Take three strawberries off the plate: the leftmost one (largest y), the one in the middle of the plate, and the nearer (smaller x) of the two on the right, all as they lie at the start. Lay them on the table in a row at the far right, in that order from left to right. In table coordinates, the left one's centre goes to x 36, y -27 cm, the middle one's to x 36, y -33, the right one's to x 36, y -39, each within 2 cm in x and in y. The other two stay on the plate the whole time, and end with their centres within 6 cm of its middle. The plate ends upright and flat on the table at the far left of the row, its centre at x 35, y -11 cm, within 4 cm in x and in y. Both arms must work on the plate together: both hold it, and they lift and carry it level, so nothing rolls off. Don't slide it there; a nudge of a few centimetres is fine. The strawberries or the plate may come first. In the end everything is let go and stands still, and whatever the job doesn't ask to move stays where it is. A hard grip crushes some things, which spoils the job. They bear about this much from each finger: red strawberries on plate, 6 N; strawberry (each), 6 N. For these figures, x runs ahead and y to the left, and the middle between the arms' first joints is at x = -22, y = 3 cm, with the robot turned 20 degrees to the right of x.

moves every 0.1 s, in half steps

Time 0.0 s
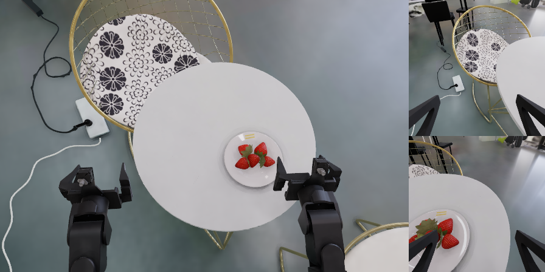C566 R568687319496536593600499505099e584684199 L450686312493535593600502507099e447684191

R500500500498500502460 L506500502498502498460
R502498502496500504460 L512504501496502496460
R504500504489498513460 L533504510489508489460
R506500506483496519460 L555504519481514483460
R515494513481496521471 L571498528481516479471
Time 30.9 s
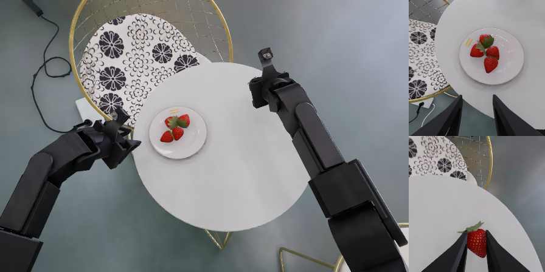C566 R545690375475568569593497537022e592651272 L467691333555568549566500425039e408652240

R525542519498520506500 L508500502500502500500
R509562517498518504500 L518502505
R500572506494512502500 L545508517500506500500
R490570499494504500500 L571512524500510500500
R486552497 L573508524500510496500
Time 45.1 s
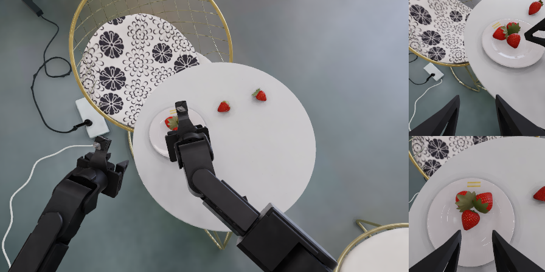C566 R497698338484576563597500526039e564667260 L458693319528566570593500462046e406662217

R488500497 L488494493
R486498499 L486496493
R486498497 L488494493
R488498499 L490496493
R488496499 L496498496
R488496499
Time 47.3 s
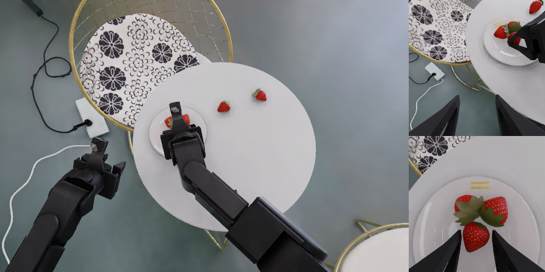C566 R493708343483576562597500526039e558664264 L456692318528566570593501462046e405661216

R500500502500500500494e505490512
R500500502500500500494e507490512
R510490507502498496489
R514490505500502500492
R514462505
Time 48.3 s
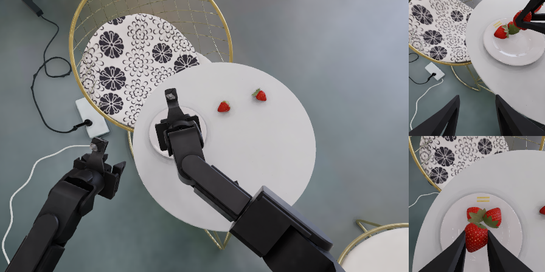C566 R491693343482576562596501527025e560660268 L456692318528566570593501462046e405661216

R512502501e515490511
R514500503
R512498505
R512498503
R510498503
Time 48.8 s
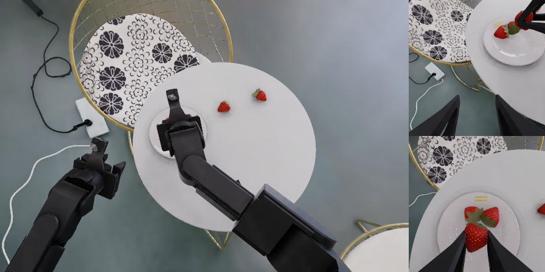C566 R492694344483576562596500527025e561659269 L456692318528566570593501462046e405661216

R504500500
hold
hold
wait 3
R508500504
R516500509
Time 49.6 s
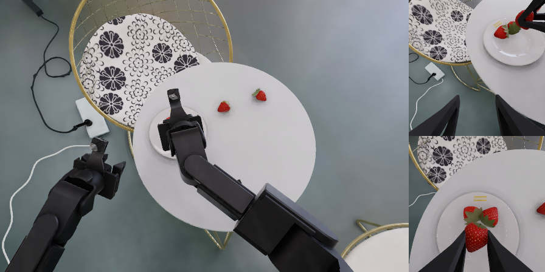C566 R493694344483576562596500527025e562659270 L456692318528566570593501462046e405661216

R543500524502500500500
R562500536504500500500
R568500538504504500500
R564500538504504500500
R558498535504502502500
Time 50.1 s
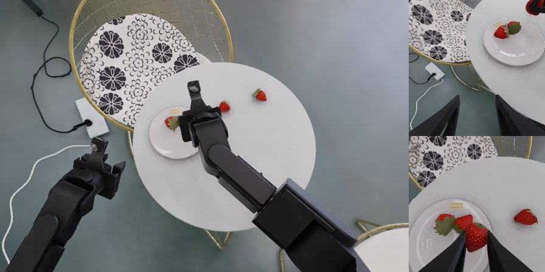C566 R505693351481574565596500528025e572658270 L456692318528566570593501462046e405661216

R570500540
R558502529502504500500
R558504531
R556508531502502500500
R578508543504506500500
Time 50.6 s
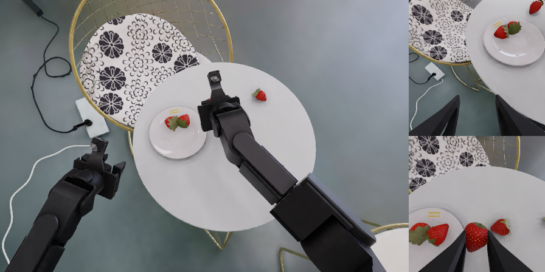C566 R516692359479571568596501529025e580656271 L456692318528566570593501462046e405661216

R564510532500506498500
R562514530500506498500
R558512533
R580514541502504500500
R570514532500508498500
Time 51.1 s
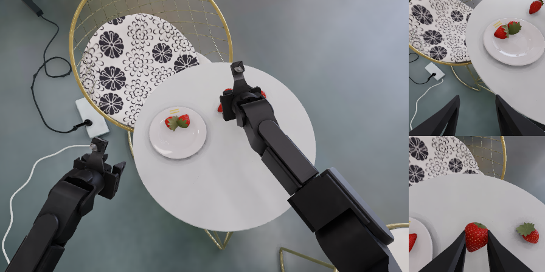C566 R530693367479568570596500529025e586653272 L456692318528566570593501462046e405661216

R559536521498508498500
R541552522
R541550516
R532554508496506498500
R510558503
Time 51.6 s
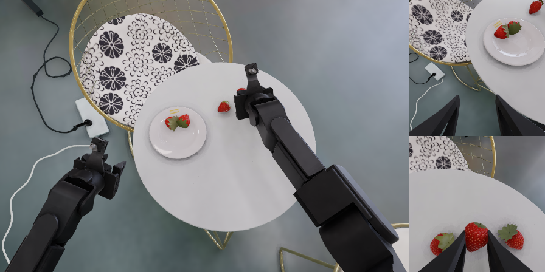C566 R539701371480566572596499528025e587652272 L456692318528566570593501462046e405661216

R506562496
R492556492492502502500
R478534491
R478522491
R482514493
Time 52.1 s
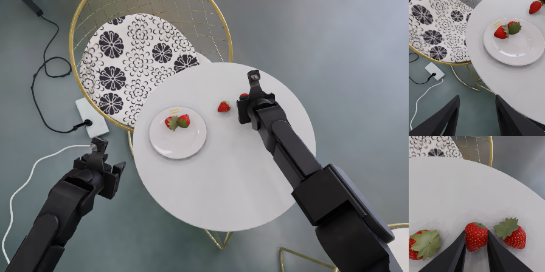C566 R541708371481567571597499526025e586652273 L456692318528566570593501462046e405661216

R482514493
R482512493498498502521
R480512493498498502521
R484500491498500502513
R487488487
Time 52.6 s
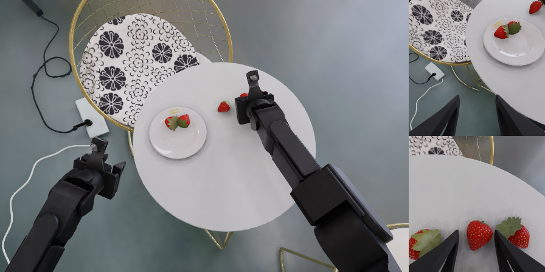C566 R540708371482568571597499526045e586653272 L456692318528566570593501462046e405661216

R493444480
R502414470
R520408459506498500500e561520457
R529418450506498500500e561524451
R515450445504498504500
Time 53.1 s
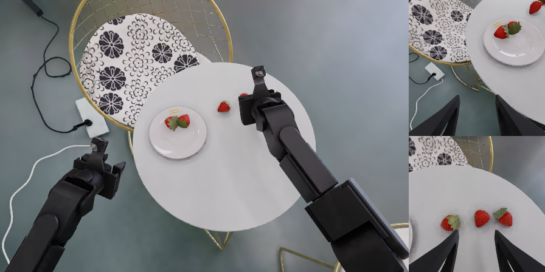C566 R540692361481569569597501526046e594656266 L456692318528566570593501462046e405661216

R513470457506498500500
R516480469
R518484473
R521488479
R521492483
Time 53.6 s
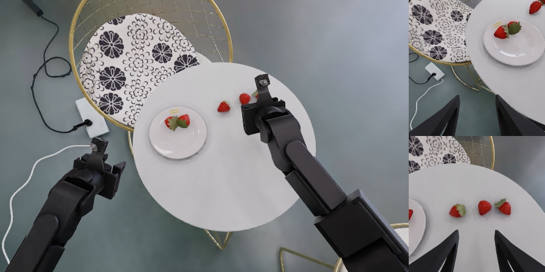C566 R541688354480568570596501527046e599659261 L456692318528566570593501462046e405661216

R519494485
R519494485
R519494485
R521494485
R519496489
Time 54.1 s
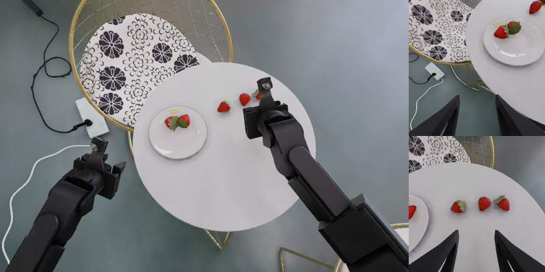C566 R542686351479568570596501527046e601659259 L456692318528566570593501462046e405661216

R516500495
R516500499
R516500499
R518500499
R518500499
R512502499
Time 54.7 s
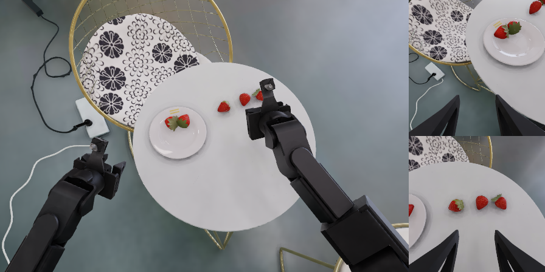C566 R543686351480568571596500527046e602659258 L456692318528566570593501462046e405661216

R504500498
hold
hold
hold
hold
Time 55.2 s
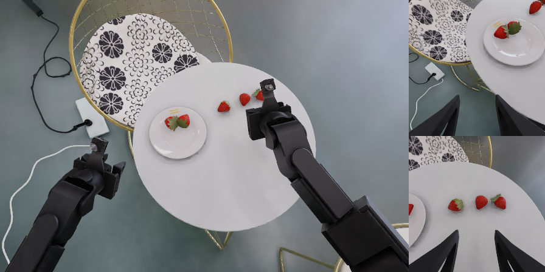C566 R543686351480568571596500527046e602659258 L456692318528566570593501462046e405661216

hold
hold
hold
hold
hold
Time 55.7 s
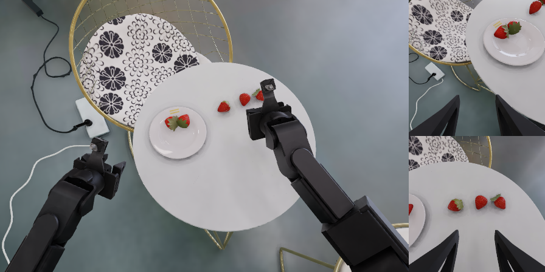C566 R544686351480568571596500527046e602659258 L456692318528566570593501462046e405661216

hold
hold
hold
hold
hold
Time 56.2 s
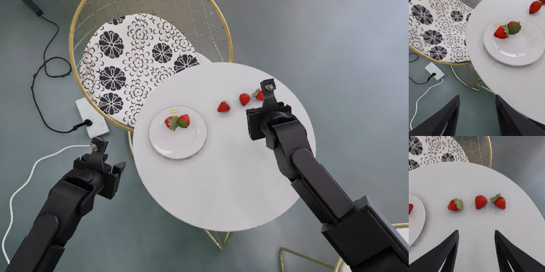C566 R544686351480568571596500527046e602659258 L456692318528566570593501462046e405661216

done
